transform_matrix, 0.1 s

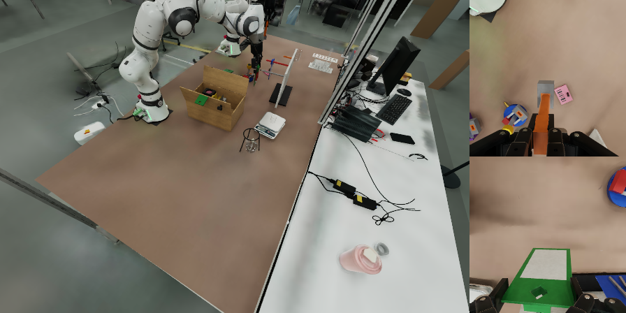R 452 9 208, 19 2 -98, -11 99 0, 78. L 328 416 336, 6 -8 -100, 82 57 1, 15. Camera 847 -1159 868, -23 55 -81, 88 47 7
right matrix: -0.975 -0.109 0.194 0.452 -0.107 0.994 0.023 0.009 -0.196 0.002 -0.981 0.208; gripper: 0.078
left matrix: -0.564 0.824 0.058 0.328 0.820 0.567 -0.076 0.416 -0.095 0.005 -0.995 0.336; gripper: 0.015

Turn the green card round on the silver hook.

right matrix: -0.974 -0.089 0.207 0.412 -0.086 0.996 0.024 0.003 -0.208 0.006 -0.978 0.206; gripper: 0.038
left gripper: 0.000
